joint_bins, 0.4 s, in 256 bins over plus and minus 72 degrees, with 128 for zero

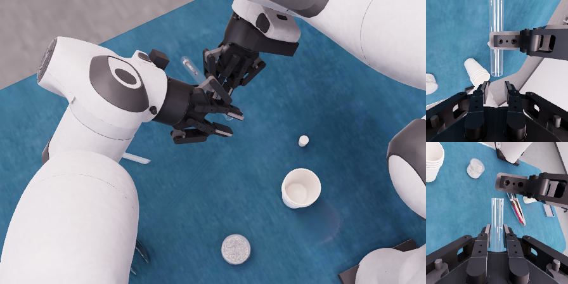R joints 19 13 -17 -122 43 101 119, 450 -78 201, -39 60 -69, 19 79 58, 19. L joints -16 4 -3 -132 -55 110 -44, 383 -63 237, -39 -68 -62, 35 -73 59, 28. Camera 128 83 1112, 25 -12 -96, -42 -91 0

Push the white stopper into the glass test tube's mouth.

124 128 125 131 118 119 135 0 122 120 121 123 137 143 115 85
